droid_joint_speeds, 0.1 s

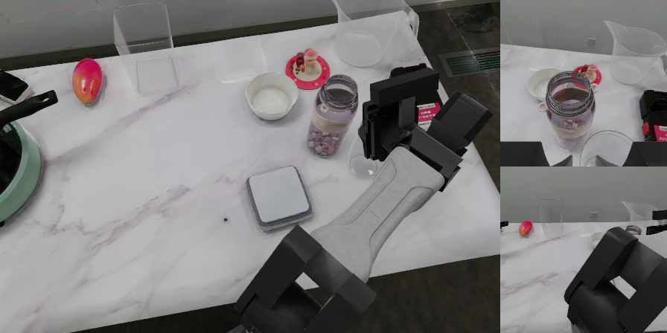R joints -73 99 83 -34 -48 -44, 223 -374 176, 83 -20 -52, -21 -98 4, 26. Camera -7 -1 804, 39 -22 -89, -49 -87 0

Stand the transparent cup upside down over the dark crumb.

[0.01, -0.03, -0.07, 0.10, 0.01, 0.01, 0.64]
